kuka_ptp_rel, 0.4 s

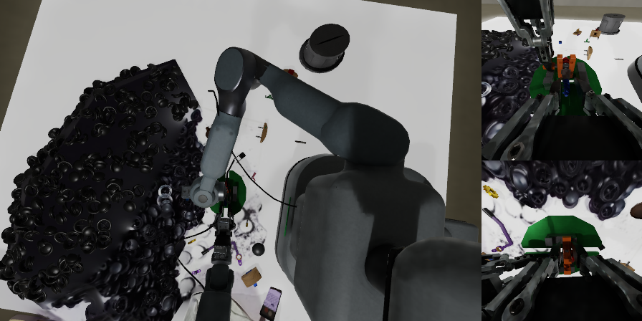R joints 7 61 -79 100 148 -19 64, 343 -59 187, -2 0 -100, 16 -99 0, 22. L joints -9 -52 113 -94 -55 -29 -1, 297 -18 186, 10 -86 -50, -99 -13 2, 26. Camera 246 -89 1187, 2 -12 -99, -99 -16 0

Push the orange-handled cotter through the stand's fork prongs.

R: GRIP(21.6)
L: PTP_REL {A1 0.15, A2 -0.03, A3 -0.28, A4 0.12, A5 -0.03, A6 0.15, A7 0.13}
